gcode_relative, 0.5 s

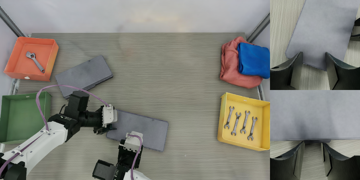R 213 9 19, 74 -19 -64, -24 -97 0, 33. L 309 82 57, 8 -83 -55, -99 -10 1, 45. Camera 135 -7 863, 37 1 -93, 1 -100 0

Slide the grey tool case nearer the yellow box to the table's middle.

T1 G91 G1 X1.5 Y0.5 Z6.5 A4.3 B16.8 C-0.2 S33.3
T2 G91 G1 X0.1 Y0.2 Z-0.1 A0.1 B-0.3 C0.0 S44.4
